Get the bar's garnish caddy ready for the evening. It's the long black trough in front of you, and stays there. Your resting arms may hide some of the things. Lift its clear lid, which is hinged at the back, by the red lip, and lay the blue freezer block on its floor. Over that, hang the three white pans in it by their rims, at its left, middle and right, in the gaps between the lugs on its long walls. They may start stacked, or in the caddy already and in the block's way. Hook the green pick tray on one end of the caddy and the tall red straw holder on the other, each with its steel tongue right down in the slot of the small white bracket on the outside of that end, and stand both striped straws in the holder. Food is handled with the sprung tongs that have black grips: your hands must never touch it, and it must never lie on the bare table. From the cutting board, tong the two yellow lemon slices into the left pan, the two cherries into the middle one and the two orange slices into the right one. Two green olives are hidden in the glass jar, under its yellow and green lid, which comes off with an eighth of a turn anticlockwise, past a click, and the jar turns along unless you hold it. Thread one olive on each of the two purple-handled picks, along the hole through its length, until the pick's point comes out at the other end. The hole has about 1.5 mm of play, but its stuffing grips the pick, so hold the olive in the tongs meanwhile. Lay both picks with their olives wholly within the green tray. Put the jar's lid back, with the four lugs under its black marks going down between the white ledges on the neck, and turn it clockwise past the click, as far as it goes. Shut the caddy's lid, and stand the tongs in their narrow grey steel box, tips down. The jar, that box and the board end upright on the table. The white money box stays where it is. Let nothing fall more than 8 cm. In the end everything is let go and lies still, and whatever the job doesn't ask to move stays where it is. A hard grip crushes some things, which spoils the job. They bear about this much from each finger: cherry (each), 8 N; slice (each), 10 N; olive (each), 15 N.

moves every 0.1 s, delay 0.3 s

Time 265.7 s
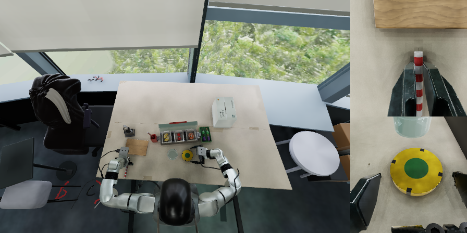C564 R522755300414551503504502600081e571715256 L419761294501596528600500494008e419703244

R505500502 L506473506508500498492
R504499502 L510467512515501498492
R503499502 L515465520523501497492
R501499502 L517462525528501497492
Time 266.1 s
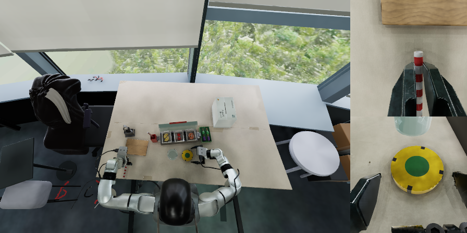C564 R523755300414552503504502600081e571715256 L419755293502596528600500495008e419699242

L516461524528501498492
L514463520526502500492
L514466518525502500492
L513467517525501500492
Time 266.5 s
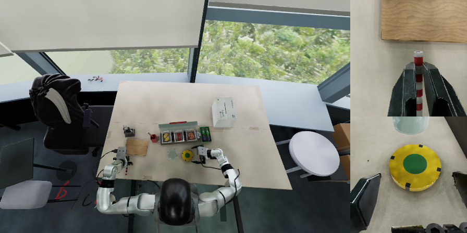C564 R524755301415552504505502600081e571715256 L423747297505587549600497496008e418702236

L512467516524500500492
L513468515524500500492
L514468514524501500492
L513470513523501500492
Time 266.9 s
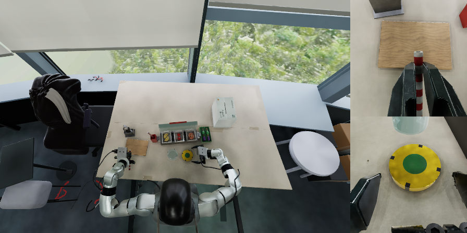C564 R524755301415552504505501600081e571715256 L428737302507570571600495495008e420710230

L511473511520501500492
L510478509517501500492
L507485506511501501492
L507488505508502501492
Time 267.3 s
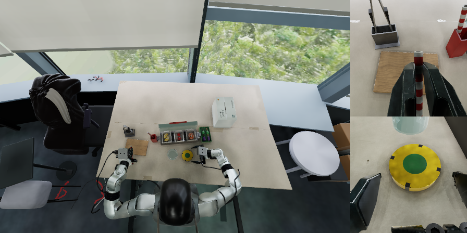C564 R524755301415552504505502600081e571715256 L431728307507549587600494495009e422717228

L508489505507502500492
L508489504508502500492
L508490504508501500492
L507490504508501500492
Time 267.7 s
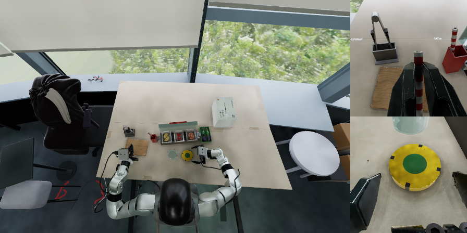C564 R524755301415552504505502600081e571715256 L433723309507537593600494495009e424721227

L508490504508502500492
L506492503506502500492
L506494502504502501492
L505496501
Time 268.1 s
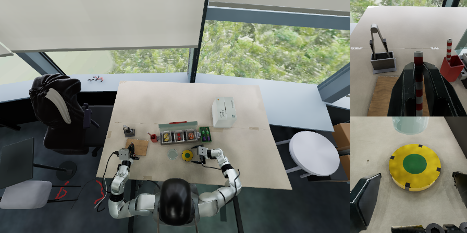C564 R524755301415552504505502600081e571715256 L434721310507529595600494495009e425723227

L505497500
L505497500
L504497500
L503498500
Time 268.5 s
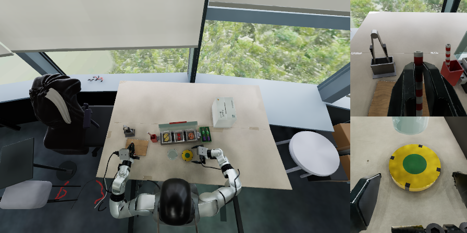C564 R524755301415552504505501600081e571715256 L435720311507526596600494494009e426724227

L503499500
hold
hold
hold
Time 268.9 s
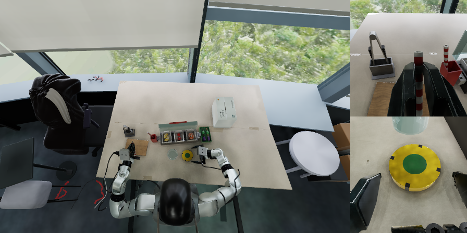C564 R524755301415552504505501600081e571715256 L436719311508525597600494493009e426724227

hold
L510495509506500499492
L520489519513500499492
L526486524518499500492
L528489524518499501492
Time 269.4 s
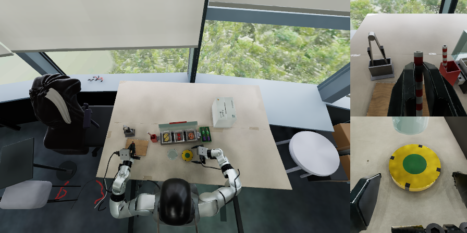C564 R524755301415552504505501600081e571715256 L436719311509524597600494493009e426725228

L528490523517499501492
L527491522516500502492
L524495521515499501492
L523497520515499501492
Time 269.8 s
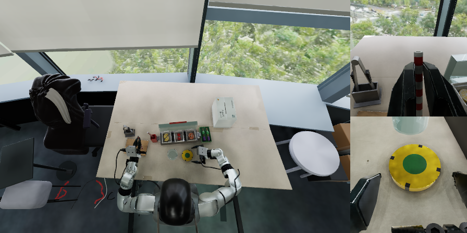C564 R524755301415552504505501600081e571715256 L446714319508503600599493492009e431732235

L524497519514500501492
L524496519514500502492
L517501512509501502492
L510506505504501502492
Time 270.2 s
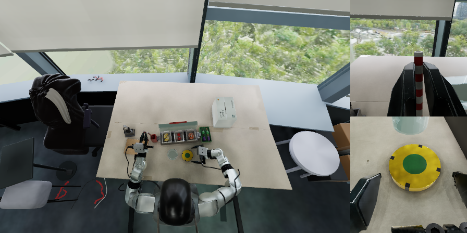C564 R524755301415552504505501600081e571715256 L454711326506484598600494493009e438737242

L506507500
L505507500
L505510500
L505514500
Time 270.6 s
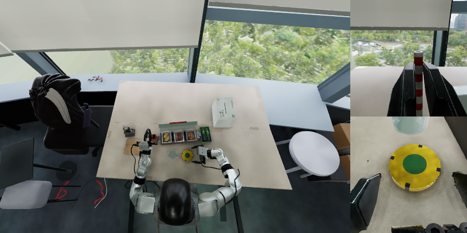C564 R524755301415552504505501600081e571715256 L458712330506475596600496492009e443739245

L505518499
L505519499
L505521499
L506521499
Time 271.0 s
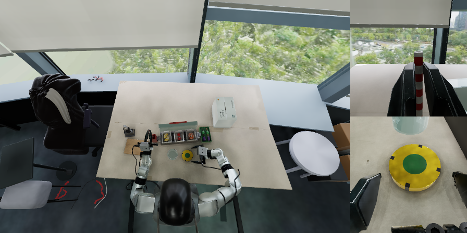C564 R524755301415552504505501600081e571715256 L458716330506475597600496492009e444740243

L506519498
L506511498
L505508499
L506508499
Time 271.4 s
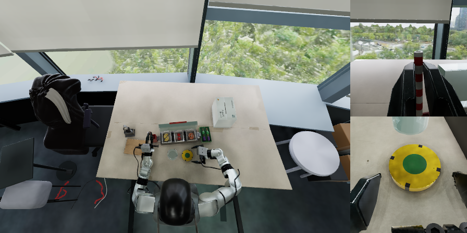C564 R524755301415552504505501600081e571715256 L459724330506475597600496493009e446742241

L506509499
L506508499
L506508499
L506508499
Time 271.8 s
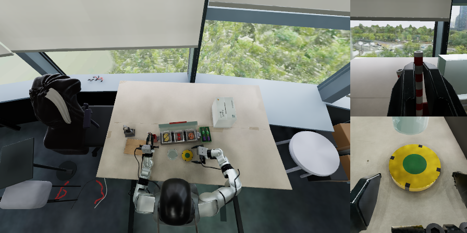C564 R524755301415552504505501600081e571715256 L459728329506474596600496493009e447742240

L506508499
L506504499
L506501499
L506500500
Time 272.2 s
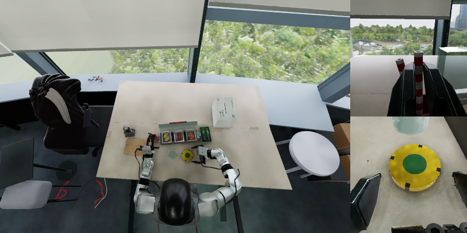C564 R524755301415552504505501600081e571715256 L459731329506474596600496493009e448743240

L506499500
L506499500
L506498500
L505498500
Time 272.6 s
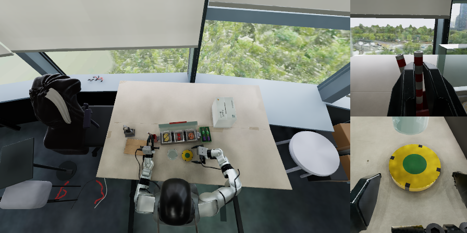C564 R524755301415552504505501600081e571715256 L459732329506474597600496493009e449743240

L503498500
L502498500
hold
hold
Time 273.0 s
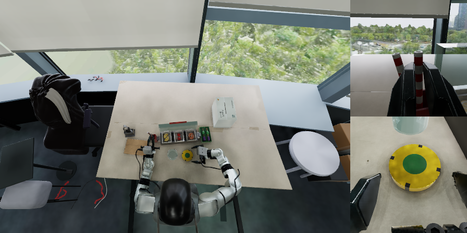C564 R524755301415552504505501600081e571715256 L460732329507475596600496492009e449743240

hold
hold
L500500500500500500515
L500500500500500500515
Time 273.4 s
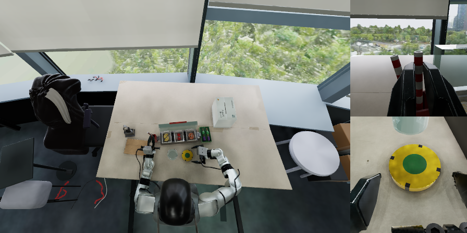C564 R524755301415552504505501600081e571715256 L460732329507474596600496491009e449743240

L500501500500500500512
hold
hold
hold
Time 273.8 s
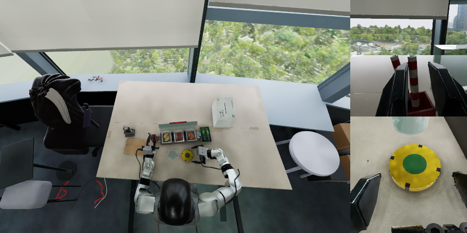C564 R524755301415552504505501600081e571715256 L460732329507474596600496491022e449743240

hold
L499497491
L499493481
L499489474
L499487473
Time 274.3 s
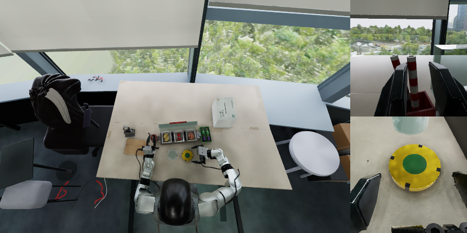C564 R524755301415552504505501600081e571715256 L460732328507474596600496491023e449743239

L503487474499503500540
L506488475498506501540
L513491480494511503540
L518494484492515504524
